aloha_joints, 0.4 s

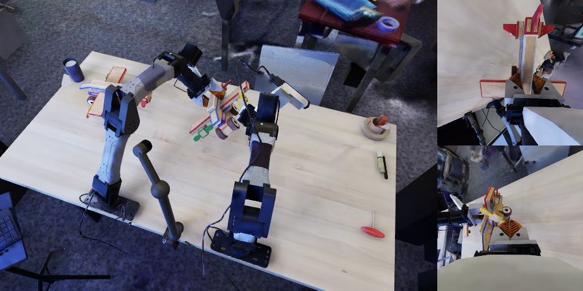R joints 7 80 66 -27 -20 28, 402 -136 212, 66 41 -63, 0 -84 -54, 0. L joints -16 125 120 -61 34 -57, 463 0 171, 17 -63 -76, 49 -62 62, 31. Camera -246 -248 1037, 51 17 -85, 32 -95 0
[-0.282, 2.189, 2.102, -1.062, 0.591, -1.002, 0.33, 0.114, 1.398, 1.150, -0.473, -0.348, 0.495, 0.00]

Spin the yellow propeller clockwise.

[-0.282, 2.189, 2.102, -1.062, 0.591, -1.002, 0.00, 0.297, 1.400, 1.200, -0.463, -0.183, 0.639, 0.00]
